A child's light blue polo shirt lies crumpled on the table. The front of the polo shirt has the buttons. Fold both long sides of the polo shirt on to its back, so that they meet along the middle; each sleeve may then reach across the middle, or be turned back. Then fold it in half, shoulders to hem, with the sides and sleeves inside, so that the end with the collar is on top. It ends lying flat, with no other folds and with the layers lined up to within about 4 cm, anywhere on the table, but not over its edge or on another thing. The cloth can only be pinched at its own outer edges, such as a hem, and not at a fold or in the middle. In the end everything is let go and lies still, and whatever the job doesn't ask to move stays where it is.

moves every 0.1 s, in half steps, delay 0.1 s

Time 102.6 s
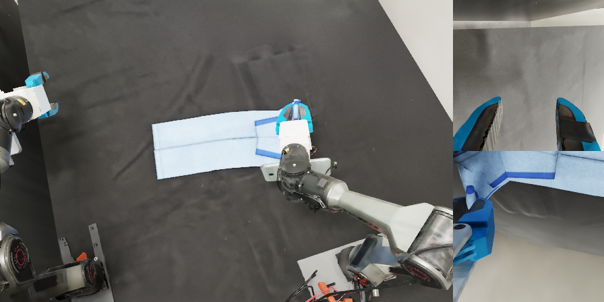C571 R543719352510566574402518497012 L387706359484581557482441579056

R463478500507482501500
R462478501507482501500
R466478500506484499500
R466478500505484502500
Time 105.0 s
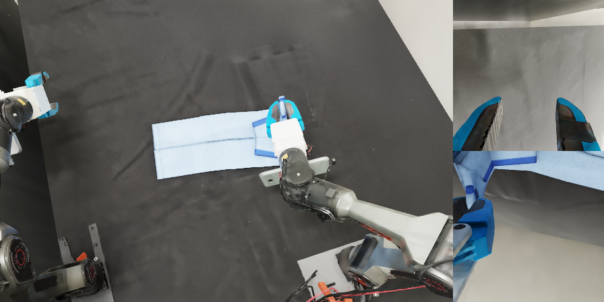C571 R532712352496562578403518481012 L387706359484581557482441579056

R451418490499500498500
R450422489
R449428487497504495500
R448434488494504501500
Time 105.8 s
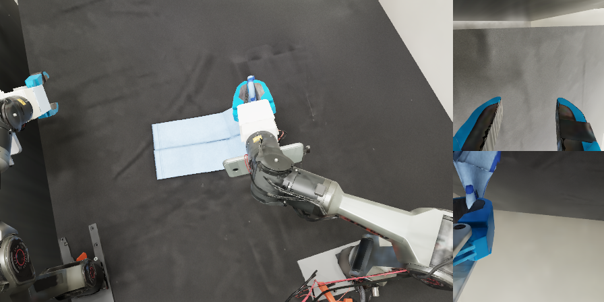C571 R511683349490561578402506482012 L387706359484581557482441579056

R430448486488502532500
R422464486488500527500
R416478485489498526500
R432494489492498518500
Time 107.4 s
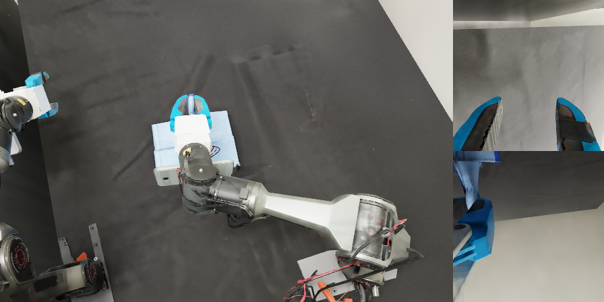C571 R477693344482563575402488486012 L387706359484581557482441579056

R462562501500504504500
R470556503499508507500
R464566501500504500500
R461570499501498490500
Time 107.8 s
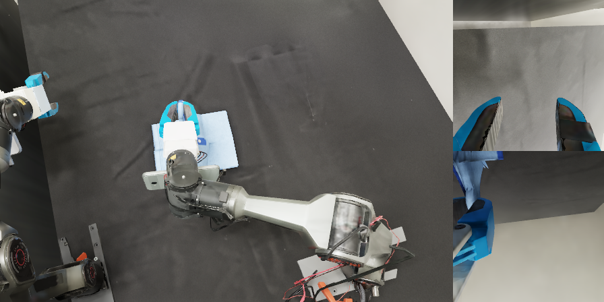C571 R471700344482563576402487488012 L387706359484581557482441579056

R463562500502496487500
R461550499500490484500
R462538501498486480500
R462530501499484478500
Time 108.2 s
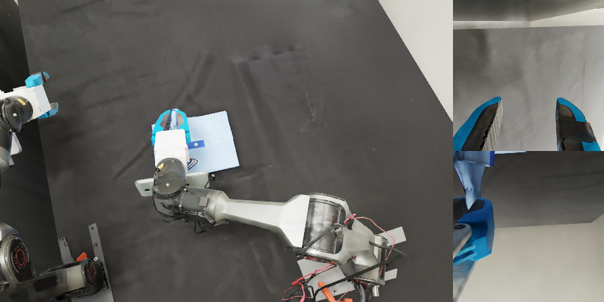C571 R465710343484563576401494485012 L387706359484581557482441579056

R474526498498486483500
R482526496498488483500
R485524497497490486500
R482522496497490486500
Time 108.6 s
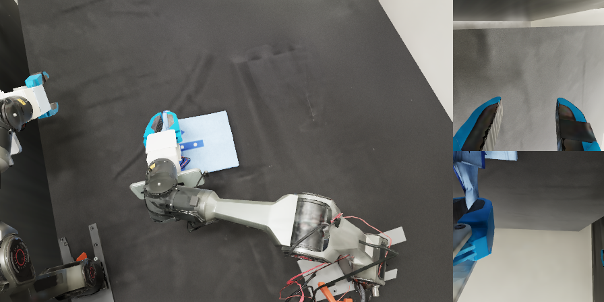C571 R460712343483565574403501477012 L387706359484581557482441579056

R486524496497490486500
R489524497497492486500
R490524499497492486500
R492522498497492486500
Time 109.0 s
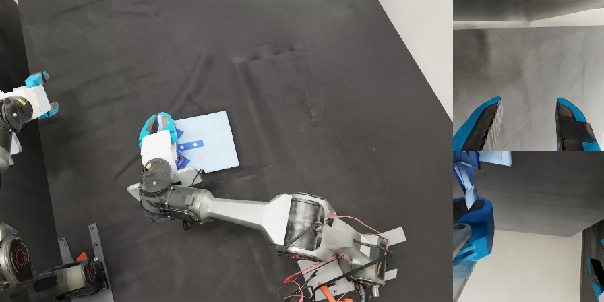C571 R457714343482566573404506471012 L387706359484581557482441579056

R496518497498496488500
R504514498498498492500
R506512499497500495500
R506512499
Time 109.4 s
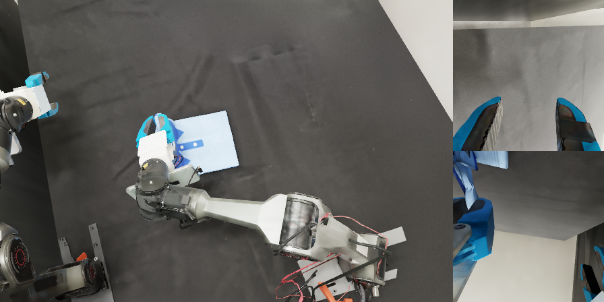C571 R455715343483567572406509469012 L387706359484581557482441579056

R506512499
R506510499
R504508500
R504506503
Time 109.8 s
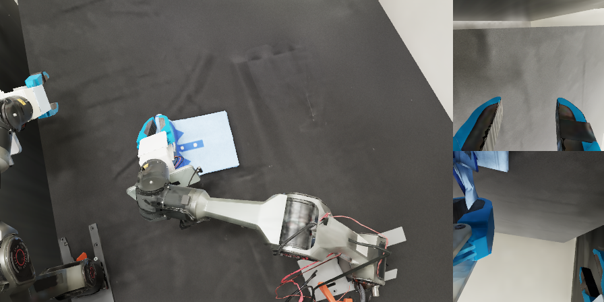C571 R456716342483568571406510468012 L387706359484581557482441579056

R504504503
hold
hold
hold
R501498502500502500516
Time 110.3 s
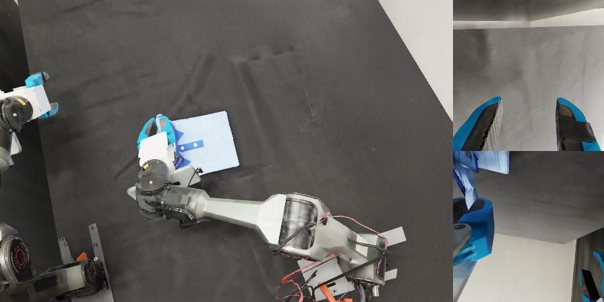C571 R456717342484568571406511468011 L387706359484581557482441579056

R501498502500502500516
R501498502500500500510
hold
hold
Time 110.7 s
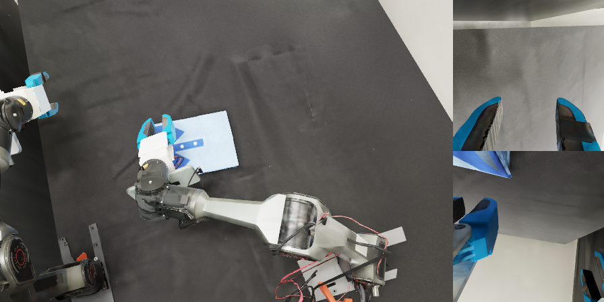C571 R456717343484568571406511469027 L387706359484581557482441579056

hold
R499500498500500500528
R499500498500500500528
R499500498500500500514
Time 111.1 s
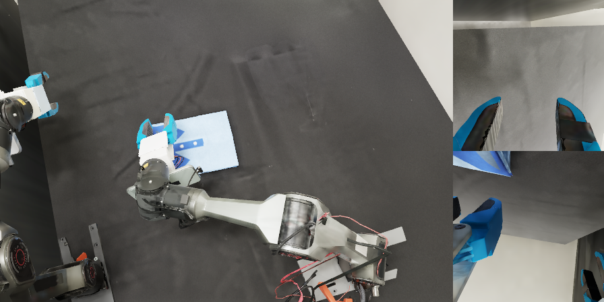C571 R456717343484568571406511469047 L387706359484581557482441579056

hold
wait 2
R475482496496500514500
R450464493490500528500
R442458493484504536500
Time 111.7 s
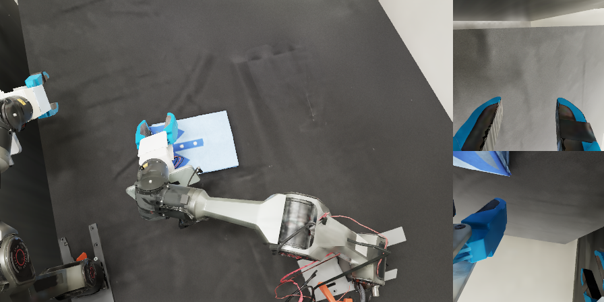C571 R455716342483569571405508469054 L387706359484581557482441579056

R447460499478506539500
R459470504474508540500
R472484507470510537500
R475486509468510538500
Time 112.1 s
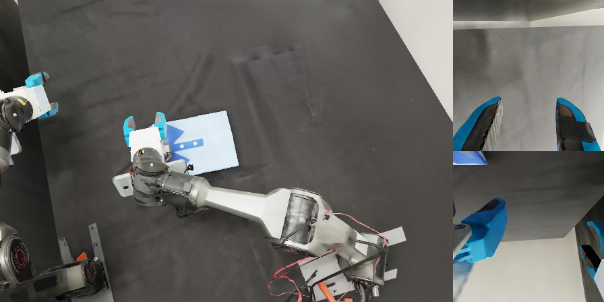C571 R448712342473573563404486475054 L387706359484581557482441579056

R473480508469512540500
R467476511473512542500
R466474512474512544500
R464466513475512546500
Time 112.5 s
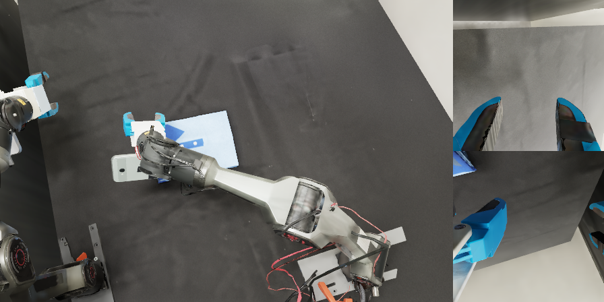C571 R446713343464578552407466486054 L387706359484581557482441579056

R465460515475514546500
R468450517477514545500
R468442520477514545500
R468428525479516548500
